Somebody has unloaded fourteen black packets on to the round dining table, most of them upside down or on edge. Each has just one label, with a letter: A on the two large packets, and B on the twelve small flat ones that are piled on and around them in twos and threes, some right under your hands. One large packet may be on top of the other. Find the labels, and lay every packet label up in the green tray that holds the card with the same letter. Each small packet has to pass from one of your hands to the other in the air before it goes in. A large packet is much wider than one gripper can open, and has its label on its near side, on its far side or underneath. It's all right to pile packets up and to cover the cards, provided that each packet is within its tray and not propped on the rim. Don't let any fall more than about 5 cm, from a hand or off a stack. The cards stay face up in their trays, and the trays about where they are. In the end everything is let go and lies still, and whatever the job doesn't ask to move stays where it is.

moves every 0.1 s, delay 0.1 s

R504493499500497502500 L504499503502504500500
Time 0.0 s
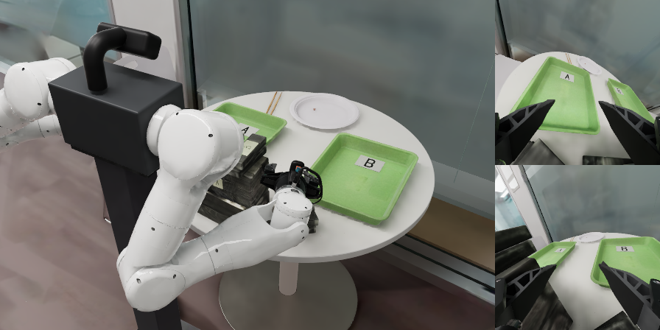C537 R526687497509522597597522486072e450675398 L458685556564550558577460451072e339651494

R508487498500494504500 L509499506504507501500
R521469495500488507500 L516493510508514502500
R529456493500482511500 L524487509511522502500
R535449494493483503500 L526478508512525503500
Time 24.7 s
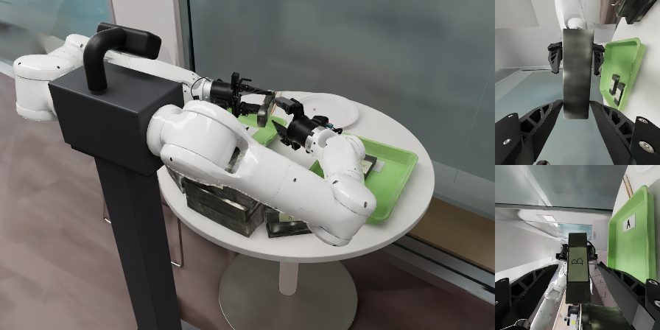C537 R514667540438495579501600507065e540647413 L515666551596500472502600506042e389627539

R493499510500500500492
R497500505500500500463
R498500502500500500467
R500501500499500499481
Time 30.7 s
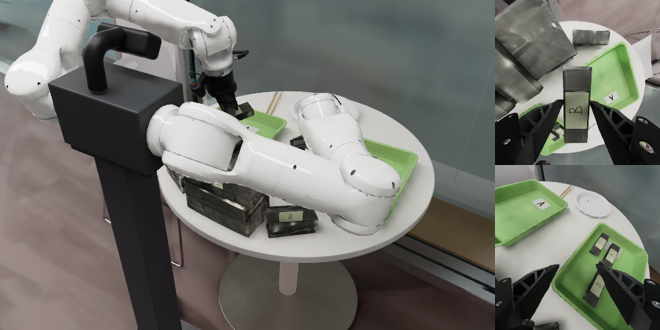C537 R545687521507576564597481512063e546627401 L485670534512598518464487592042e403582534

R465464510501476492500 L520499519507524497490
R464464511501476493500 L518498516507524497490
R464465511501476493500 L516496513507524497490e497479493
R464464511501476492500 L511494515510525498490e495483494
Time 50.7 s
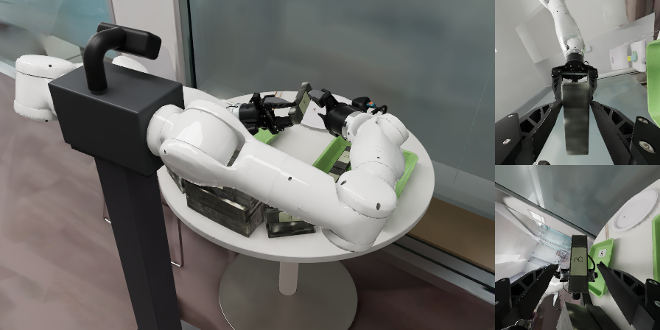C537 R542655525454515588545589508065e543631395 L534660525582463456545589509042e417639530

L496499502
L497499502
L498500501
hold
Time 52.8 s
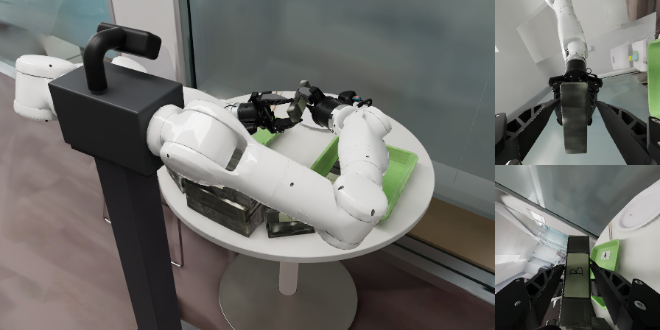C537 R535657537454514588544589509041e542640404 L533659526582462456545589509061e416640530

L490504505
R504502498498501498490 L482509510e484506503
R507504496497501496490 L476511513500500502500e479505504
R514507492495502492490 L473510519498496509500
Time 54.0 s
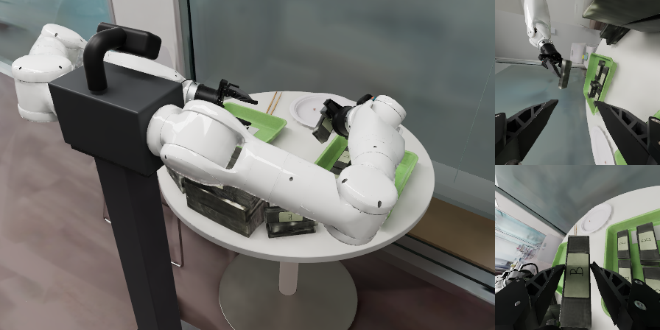C537 R555671527475551582571567480041e544631398 L501674545595522476477597499061e374618537

R525523486490504487490 L463512507495493526505
R524525486490504488490 L462514506495493526500
R525526486490504487490 L460516505495493527500
R525529486490504487490 L459516503496493527500e488490495
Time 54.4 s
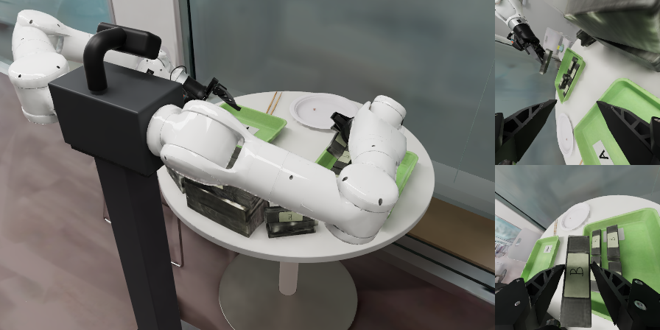C537 R566681521491566575581549467041e544630398 L485681548580557483441579487066e365609535

R525530487491504488490 L459517502496492527500e493493496
R525531487491504488490 L459517499495492526500
R526533486490504488490 L458518498495493526500
R525535486490504488490 L455522496495493527500
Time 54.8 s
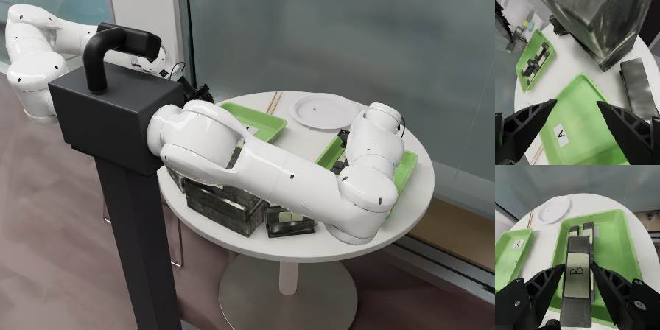C537 R576693516508575565586528457041e544632399 L466690549553584486417548473066e363605534

R525536486490504488490 L455522496496493527500
R523533487491504489490 L458521496496493525500
R520531488492504490490 L462520495496494522500
R514522492494503493490 L474514496497496515500
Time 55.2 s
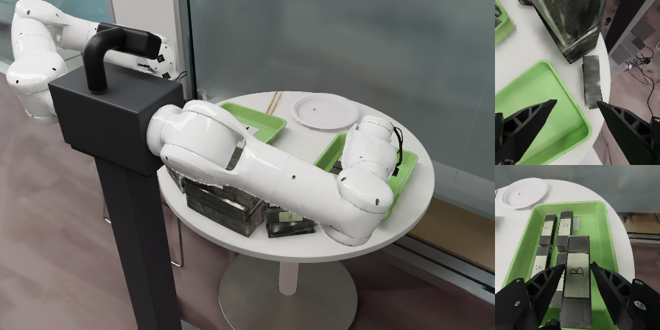C537 R586706511525581554586507449041e544636402 L447699547520597483408512462066e367603535

R508515494496501496490 L484509497499498509500
R505506497 L493504499500499504500e500504501
R503502498 L498502499e499505500
L502499500
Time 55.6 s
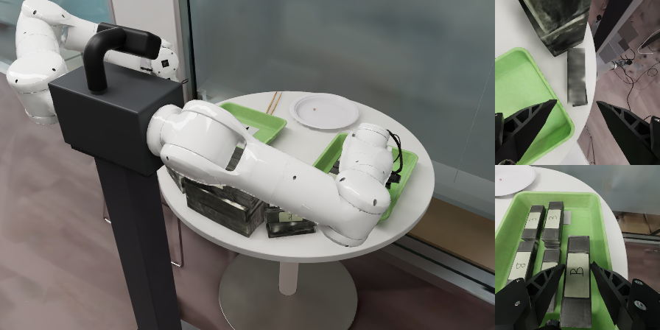C537 R589711509530582549585500448041e543638404 L441702545508598482409500459066e369603536

hold
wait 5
R502512503 L501511498
R504525506 L501522496500499500500
R503531505 L501529494
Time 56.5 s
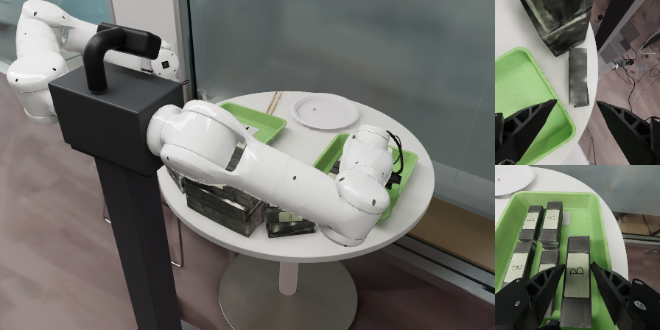C537 R590714509530581550585500448041e543639405 L442704545509598482409501459066e370604537

R504528504 L500529494
R503519502 L500521495
R501512500 L500514497
R501505500500500500514 L500507499500500500460
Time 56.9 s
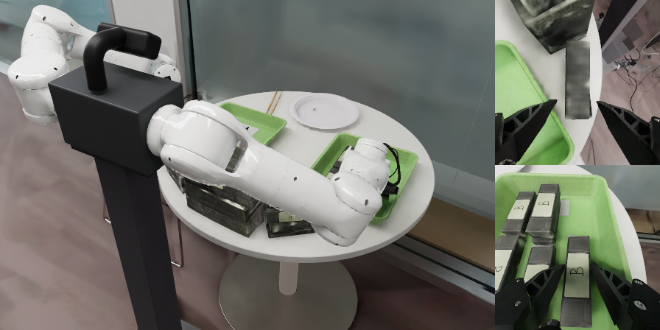C537 R591724511530582549585500448041e542644409 L442714543509598482409501458066e372608538

R499503500500500500512 L499504499500500500460
R499501500500500500509 L500502500500500500473
L500502500500500500485
R499494499 L499495500500500500485
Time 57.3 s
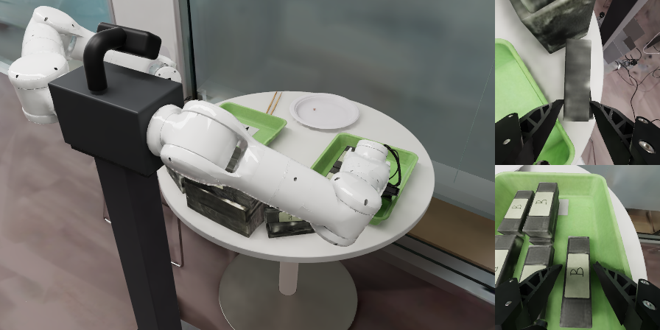C537 R591725511530581549585500448052e542644409 L442715543509598482409501458042e373608538

R498488498 L499489500500500500485
R497478498501500501500 L500479500
R495471498 L501472499
R487471501503500506500 L510471504500500496490
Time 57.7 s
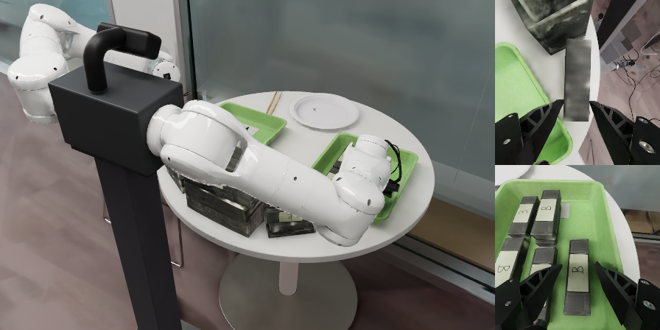C537 R590719510530582549585501448052e542641407 L442710543509598482409500458042e371607537

R479474505504499511500 L516474508500501494490
R472476507506499515500 L529471517501503488490
R469477510507499518500 L540467524502504483490
R467478510507499519507 L545465526502503480490
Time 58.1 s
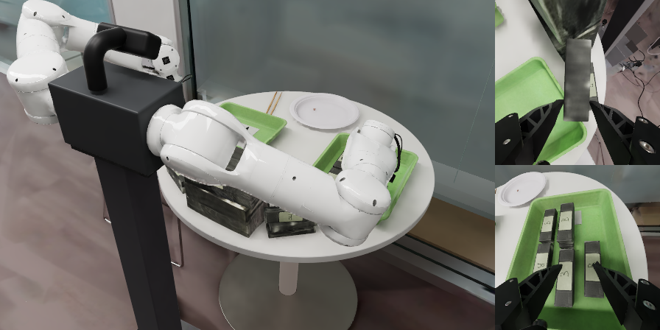C537 R581709512515582555584519449052e543637403 L450698547520596481409512461042e370604536

R468478510507500518507 L545466524501503479490e500506501
R468477510507499518508 L543469520501504479490e501509501
R467478509507499518505 L541472518501504479490
R468478509507499518506 L539474515502504480490
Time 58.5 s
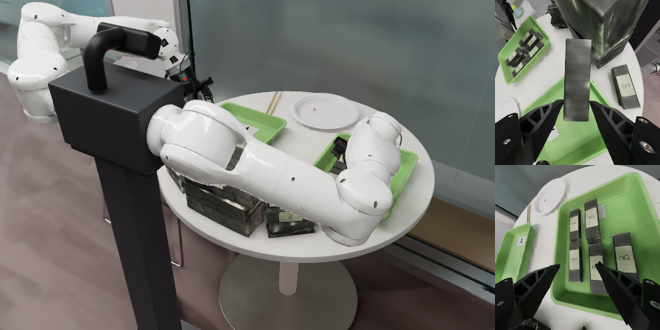C537 R567700516492577563575546453061e544636402 L468685556547586481414539467042e370606537

R466479509507499519500 L539476512502504480490
R467479509507499519500 L536479507501504480490
R467479509507499518500 L534481505501504479490
R467478509507499518500 L532484502501504479490
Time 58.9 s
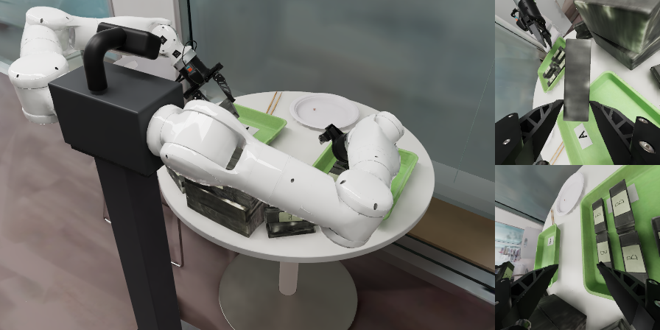C537 R553691520472565570559570459065e543636401 L484676560569569479428564473042e372609538

R466478509507499519500e501497499 L530486500501504480490
R467478509507499519500e501497500 L528489497501504480490
R467480508506499518500 L527490494501504480490
R467479509507499518500 L525494490500504480490
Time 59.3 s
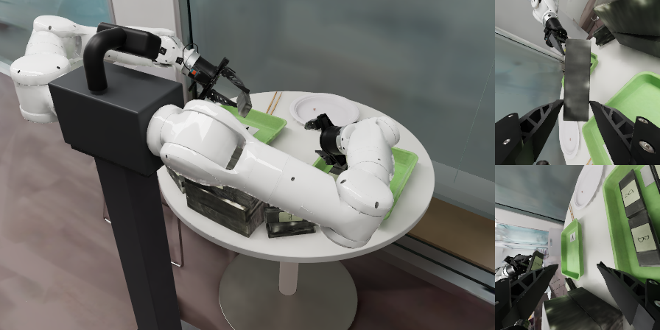C537 R540682524456547576538587468065e543636400 L496670560585546476449583479042e375615538

R466480509507499519500 L524495488500505480490
R466480508507499519500 L521499485501505480490
R466479508507499519500 L520500484501504480490
R469481508506499517500 L517502482500504482490
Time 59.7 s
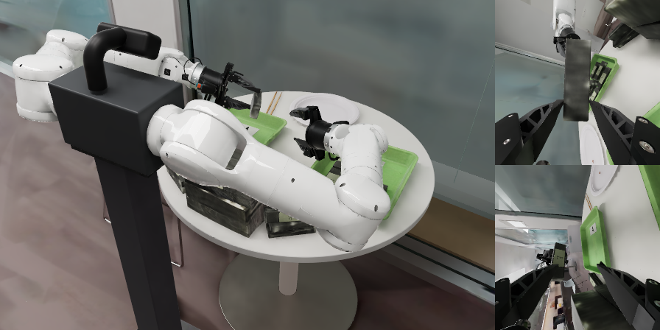C537 R527673528445526579513597478065e542638401 L506668555593520470475595484042e380624538

R473484507505499515500 L514503483500503484490
R481489504503499510500 L509503488500502490490
R487494502502499506500 L505502492500501494490
R494496501501500503500 L503498498500500496490
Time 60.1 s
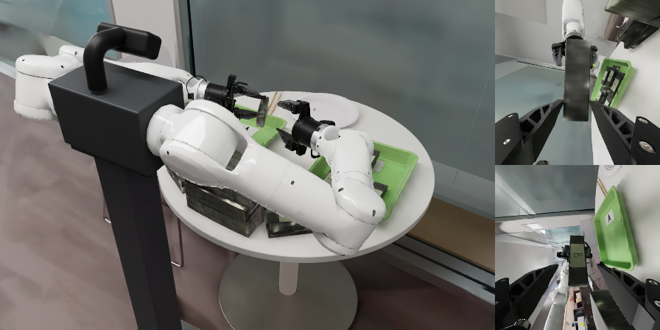C537 R518667530441510580496599484065e541641402 L511669548594502466492599485042e385633537

R497499500
hold
L501498500
L501498499
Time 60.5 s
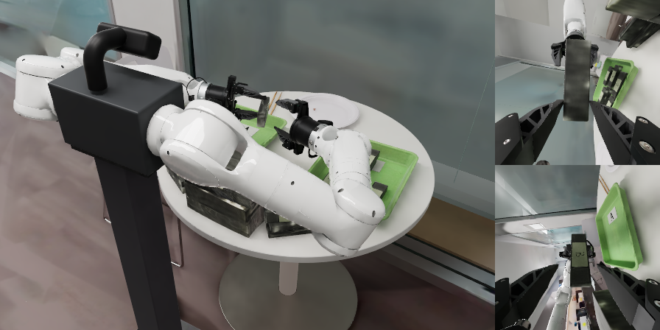C537 R517666531441509580494599485065e541642402 L511669548594500466495599485042e385634536

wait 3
R492501509
R485502519
R481501523
R483501522
R489502516501500500492
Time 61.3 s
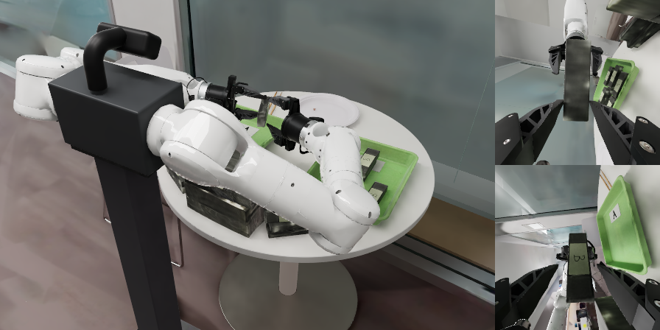C537 R511667537441509580494599484065e540646407 L511669548594500466495599485042e385634536

R492501510501499500492
R498501506500500500463
R499500503500500499467
R500501501500500500481 Le503494502
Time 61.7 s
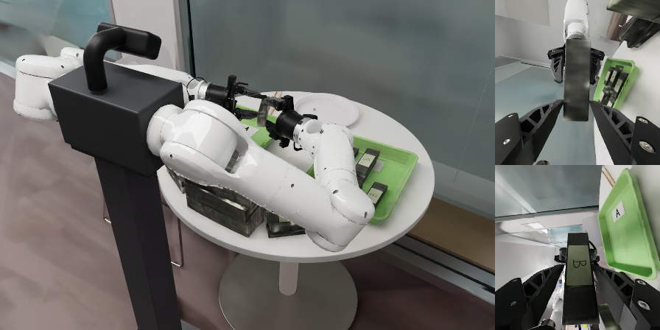C537 R508667541440508580494599485043e539649410 L511669548594500466495599485042e385634536

R500500501500500500486 Le503494502
R500499501500500500486 L500501500500501501521
R500500501500500500486 L499501500500501501521
L499501501500500500516
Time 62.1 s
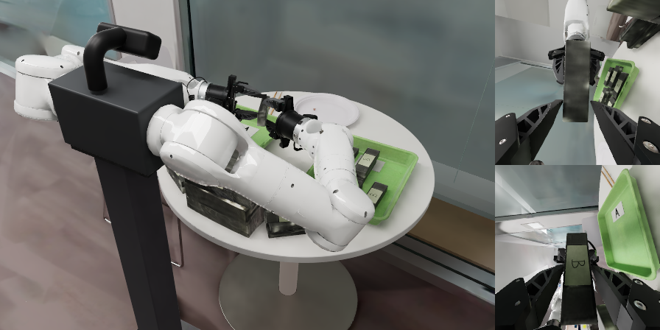C537 R508668541440509580494599485041e539649411 L511669548594500466495599485052e386633537

L499500502
L493501503
Re503495501 L488501505
R507503502499501496490e505492501 L479502508500500501500
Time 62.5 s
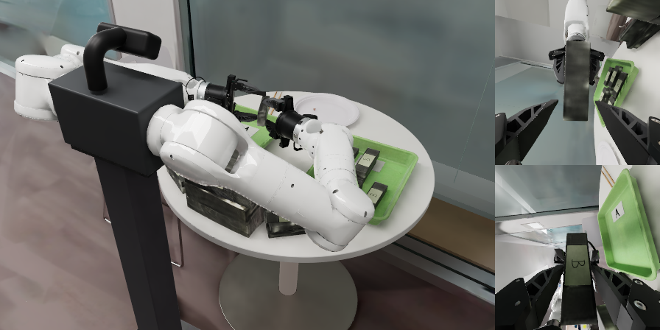C537 R508668541440508580494599485041e539648411 L510669549594500466495599485061e385632537

R513507502497501491490 L472502508499500502500
R527514505495502482490 L466510506498499510500
R538521508494503476490 L464516501497498517500
R546522510493504473490 L461521496496498524500
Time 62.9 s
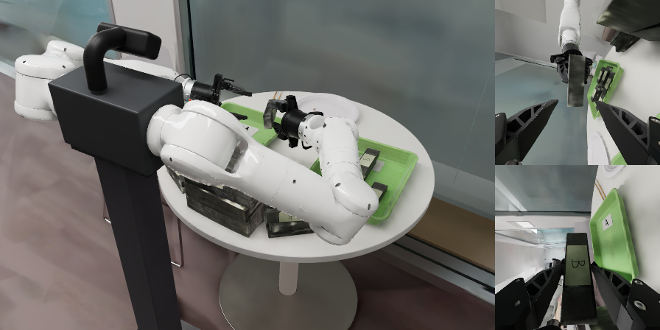C537 R515673543445524580512597479041e541645412 L498672552594509467485597483061e376628536

R547524510492504472490 L460526493495497528500
R546522510493504471490 L459525492495497528500
R545523510493504471490 L458526491494498529500
R544523510492503472490 L459526492494498529500
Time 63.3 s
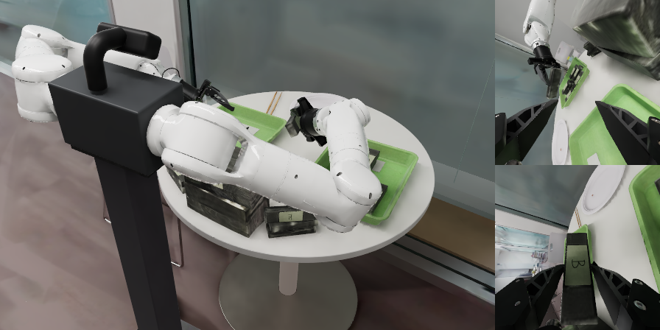C537 R535683547466552578549581467041e543642417 L481684550585544470449582474061e365618534

R545523510492503472490 L459526493495497529500
R545522509492503472490 L459526494495497528505
R545523509492504471490 L459525494495497528505
R545523510492504471490 L459526494495497529500
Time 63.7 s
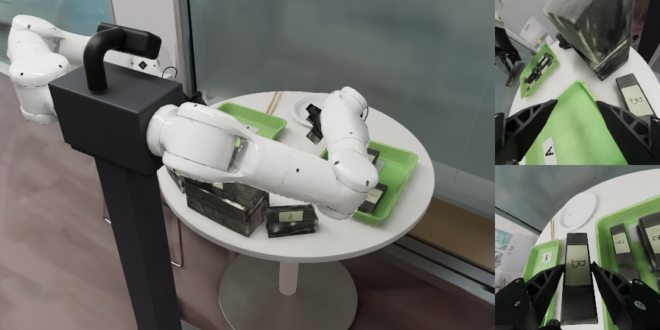C537 R554693550496569572575550456041e543641425 L463695547560573468421550465064e362612534

R544524509492503472490 L460526493494497529500
R540522508493503475490e491508523 L464524495495498526500
R536520506493503478490e490509522 L467521497496498523500
R523514504496502486490 L478514498497498515500
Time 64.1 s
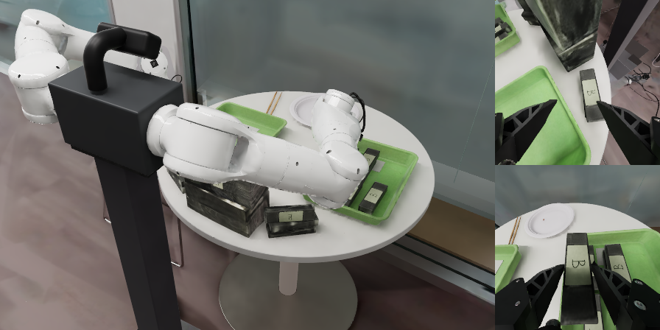C537 R572702554528572564585512449041e541643434 L447705544528589464409512459065e367609536

R516509502497501491490 L487509499499499509500
R508503501499500495490 L494505500500499505500
R502500501 L498502500
hold
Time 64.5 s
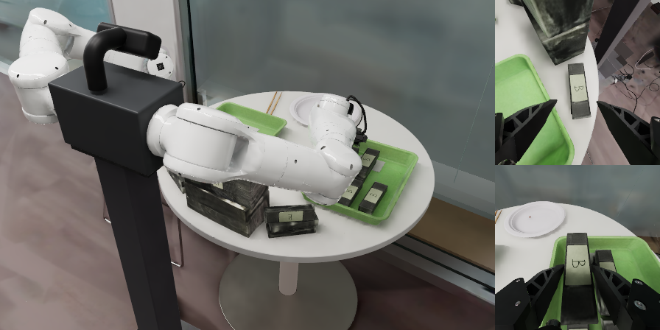C537 R578705555537570561585501447041e539644438 L442708544518591462409501458065e371609537

hold
hold
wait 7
R502513503 L498512499500496500500
R504525506 L497523497500491500500
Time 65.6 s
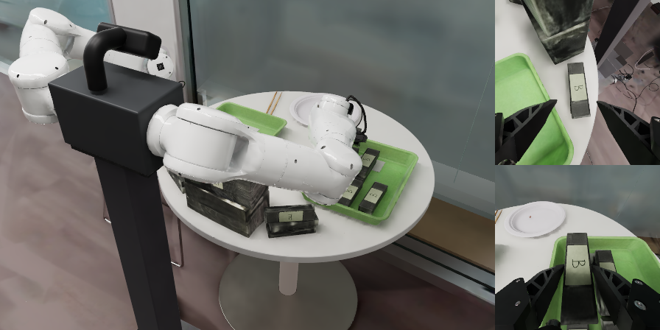C537 R578706556537570561585501448041e538645439 L442709544519591463410501457065e371610537

R504533504 L495529493499491500500
R505532503 L497527492499494500500
R503524500 L499519493
R501515498 L500512495
